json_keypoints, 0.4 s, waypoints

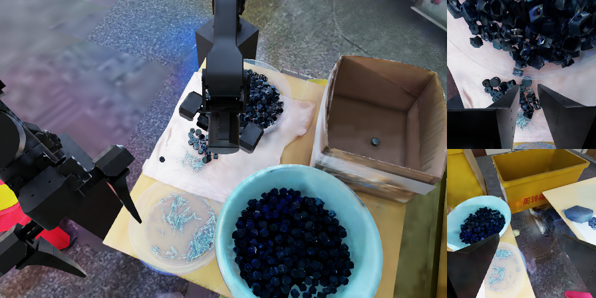R 351 -315 293, 78 0 -63, -1 -100 -1, 86. L 250 1 43, -14 4 -99, 97 23 -13, 24. Camera 521 -278 716, -31 34 -89, 74 67 0
{"right": {"points": [258.1, -315.5, 368.3, 351.8, -262.0, 293.5, 351.1, -368.0, 292.0]}, "left": {"points": [266.9, -4.1, 161.3, 271.3, 5.5, 39.8, 229.1, -4.5, 45.3]}}

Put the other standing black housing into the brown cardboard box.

{"right": {"points": [258.2, -315.6, 368.4, 351.9, -262.2, 293.7, 351.1, -368.2, 292.1]}, "left": {"points": [264.3, -3.3, 141.0, 267.3, 7.3, 19.4, 224.1, -3.3, 25.7]}}
